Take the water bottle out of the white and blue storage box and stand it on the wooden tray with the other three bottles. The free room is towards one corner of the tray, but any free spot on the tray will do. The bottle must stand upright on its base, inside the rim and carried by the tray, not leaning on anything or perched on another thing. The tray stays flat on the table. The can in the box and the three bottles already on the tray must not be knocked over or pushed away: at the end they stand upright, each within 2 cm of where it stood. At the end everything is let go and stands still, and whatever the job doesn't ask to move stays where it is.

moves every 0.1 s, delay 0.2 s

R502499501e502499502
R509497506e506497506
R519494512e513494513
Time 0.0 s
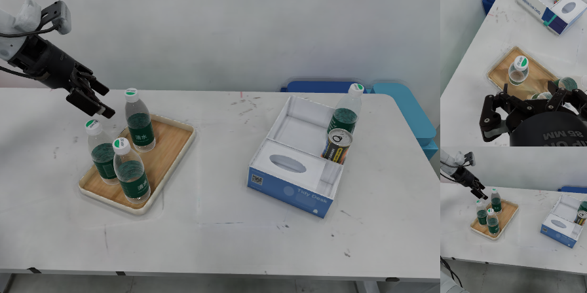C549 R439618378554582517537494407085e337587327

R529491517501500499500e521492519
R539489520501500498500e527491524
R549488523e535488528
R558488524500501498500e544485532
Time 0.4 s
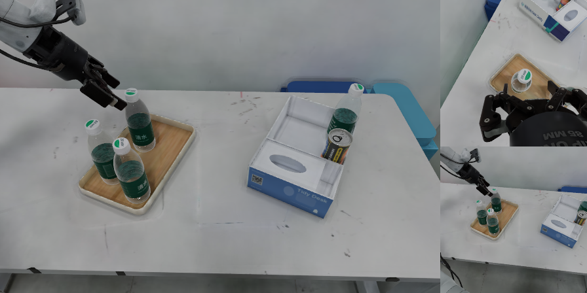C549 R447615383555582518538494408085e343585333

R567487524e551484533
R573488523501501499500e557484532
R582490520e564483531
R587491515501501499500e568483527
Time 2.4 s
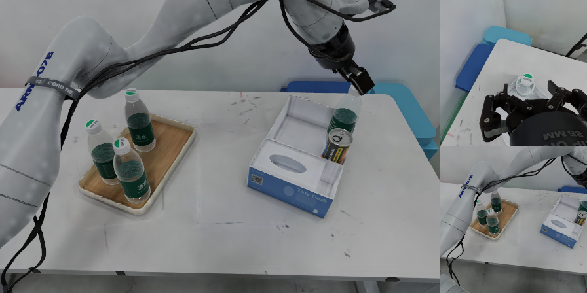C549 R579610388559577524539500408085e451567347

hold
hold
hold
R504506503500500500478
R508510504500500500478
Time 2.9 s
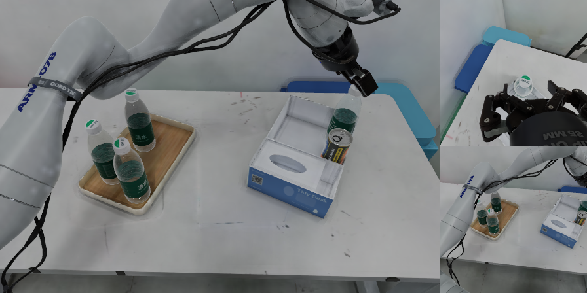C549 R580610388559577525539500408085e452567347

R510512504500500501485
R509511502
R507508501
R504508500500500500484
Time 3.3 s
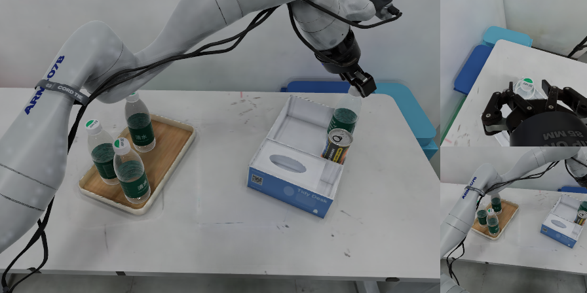C549 R583613389559577525539500408065e455569346

R501507501500500500484
R500507501499500500490
R500507502
R501507501
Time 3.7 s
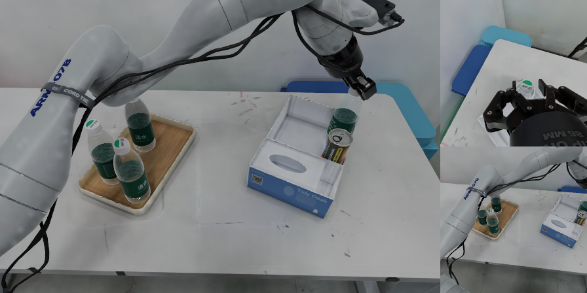C549 R584616389559577525538500408051e456570346

R501505500
R500503500500500500460
R499501501500500500460
R499501501500500500463
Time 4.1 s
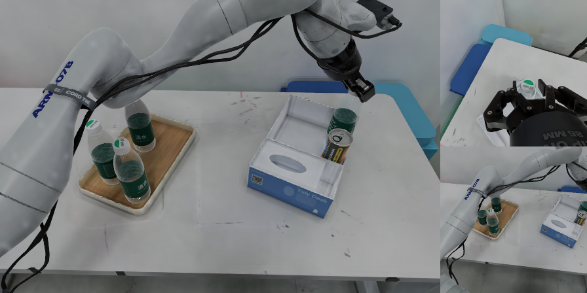C549 R585618390559577524538500408044e456571346

R499501501500500500469
R499501501500500500469
R500501500500500500469
R500500500
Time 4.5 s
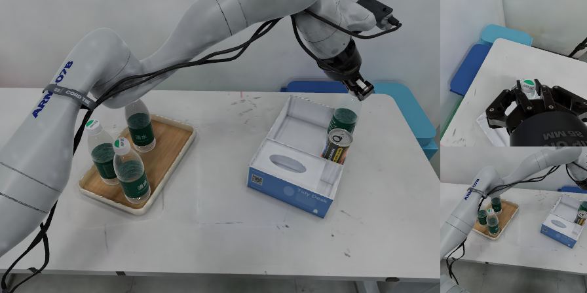C549 R585618390559577524538500408033e457570346

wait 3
R500475500
R500451500
R503432499
R506431495
R506454493
R506478493
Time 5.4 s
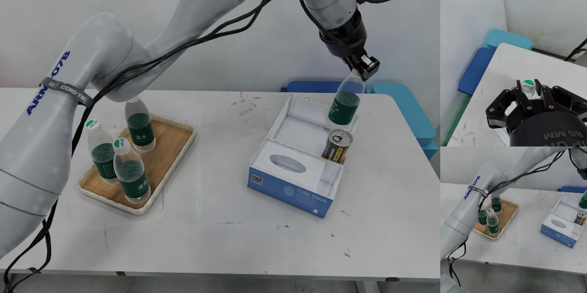C549 R583602392558578524539500408033e462562340

R505493495
R502496498
R501496499
R501496499
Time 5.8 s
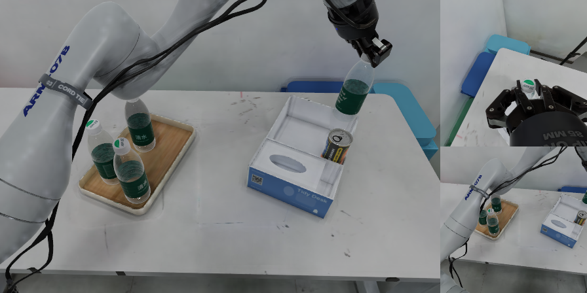C549 R584595390558577524538500408033e466556334

R501496500
R501496500
R501497500
R501498500
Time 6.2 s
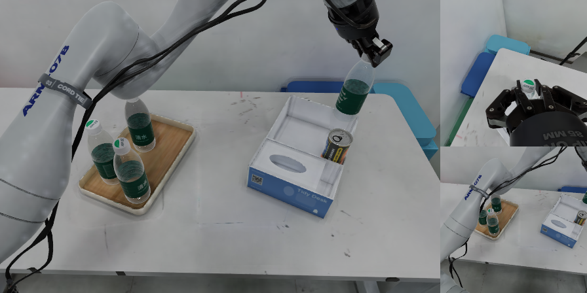C549 R584594390559577524538500408033e466556334

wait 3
R498499501e497500502
R490499505500501500490e490499506
R477498511501503501490e480499512
R463497519501504501490e470499517
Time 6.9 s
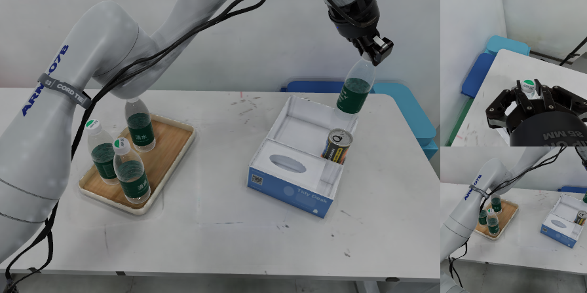C549 R584593390559577524538500407033e464556334

R450497524500504501490e460500521
R440499526500505501490e451501523
R431501526500506502490e444502523
R423504525499507502490e437503522
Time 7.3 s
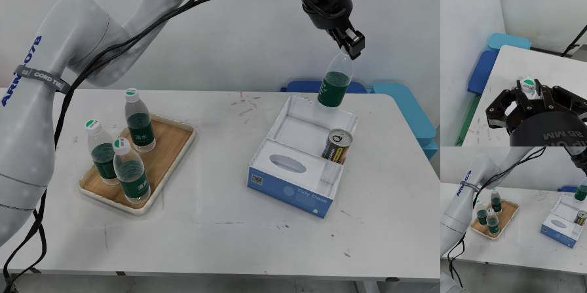C549 R570592395560578520530502405033e453556341

R417506521499507501490e431506520
R412508516499508501490e424509518
R408511512499509501490e423511513
R408515507499509500490e422513508
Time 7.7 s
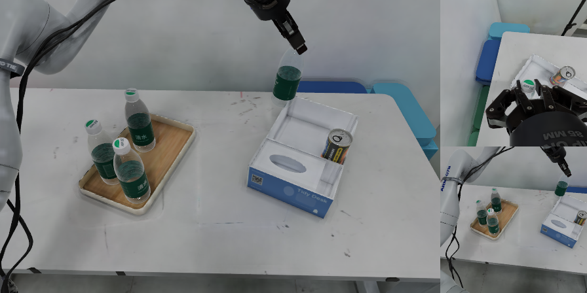C549 R542594401560579513517503401033e429557349

R411517499498509499490e422515503
R414517494498508499490e426516498
R418517489498508499490e431517493
R426517485498508498490e437517490
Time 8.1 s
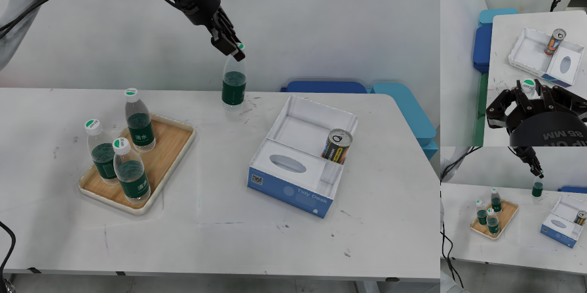C549 R509599401561579503501503400033e401562352

R435517483498507498490e444517488
R444515482498506498490e452515488
R455512484498505498490e462513488
R467509488498503498490e472510491
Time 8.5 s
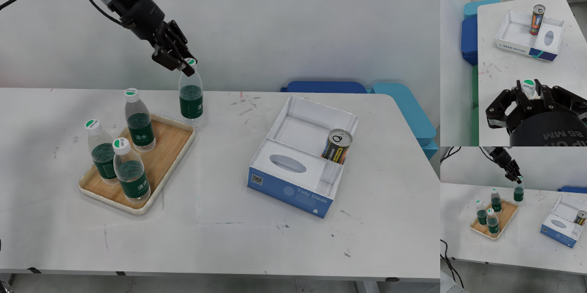C549 R482605395562578494488502401033e378567349

R480506492e484506494
R491504496e493503498
R498502499
hold
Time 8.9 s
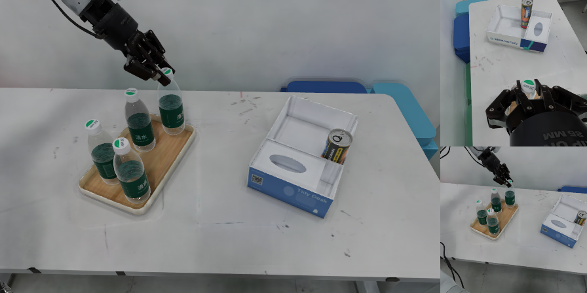C549 R471608391563577490484500401033e367571346

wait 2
R498508498
R496514497
R495516498
R495513499
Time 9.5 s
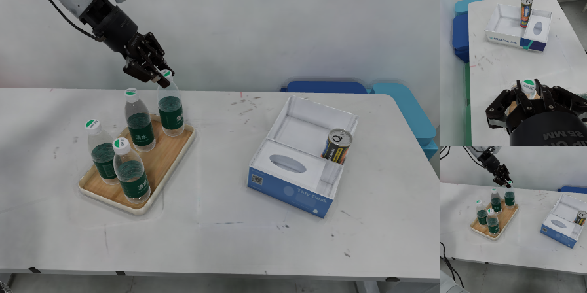C549 R471610390563577490484500401033e366572345

R496510499
R497508500
R499507500
R499507500
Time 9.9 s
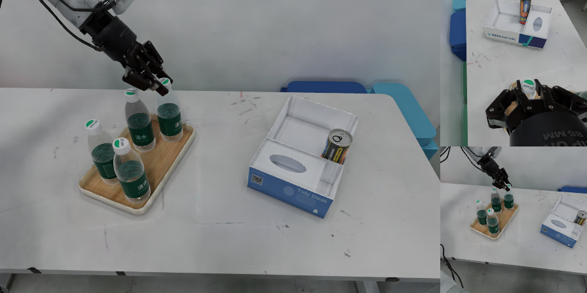C549 R469614390563577490484500401033e363575345

R499507500
R499507500
R499506500
R499504500
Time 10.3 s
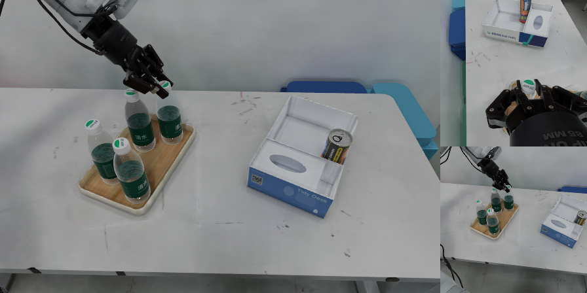C549 R469616390563577490484500401033e362576345

R499502500
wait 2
R499501500500501500523
R499501500500501500523
R500501500500500501520
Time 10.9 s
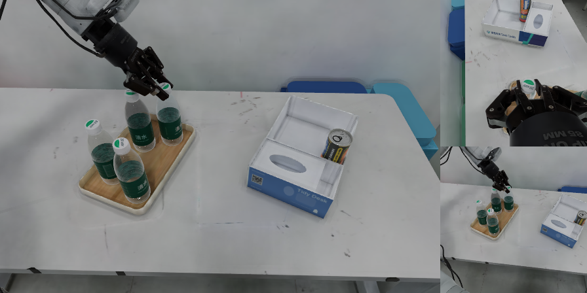C549 R469617390563577490484500401033e362576345

R500501500500500501505
R500501500
hold
hold
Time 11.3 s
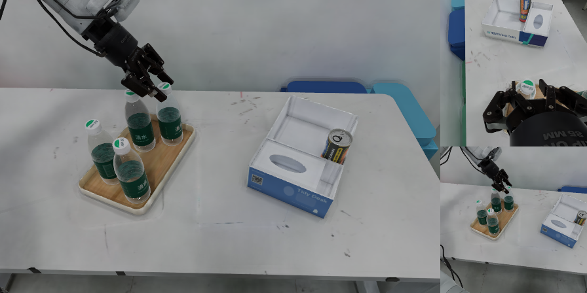C549 R469617390563577490484500401054e362576345

R493477501500500500515
R487452502500500500515
R490452502501500499527
R494467500501501499520
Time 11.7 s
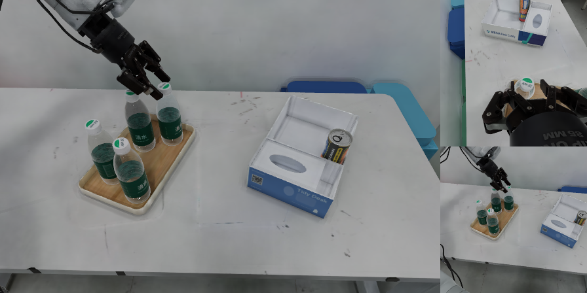C549 R467613390563577489484499401062e363574345

R496487500500501500512
R500495500
hold
hold
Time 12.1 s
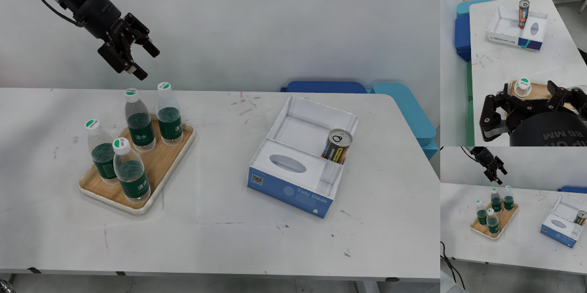C549 R464602391563577489483500401085e367568344

hold
hold
hold
hold
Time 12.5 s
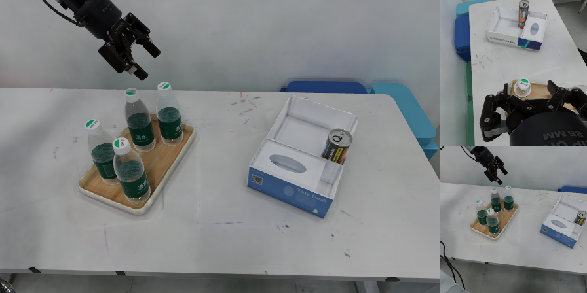C549 R464602390563577489483500401085e367568344

hold
hold
hold
hold
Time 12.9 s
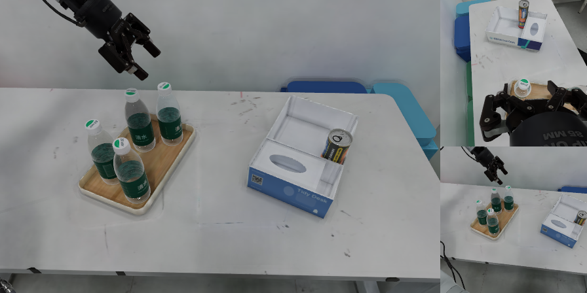C549 R464602390563577489483500401085e367568344

hold
hold
hold
hold
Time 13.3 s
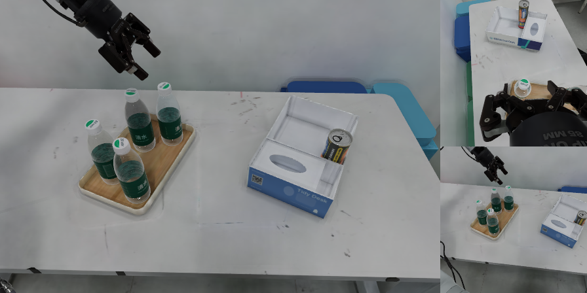C549 R464601390563577489483500401085e367568344

done
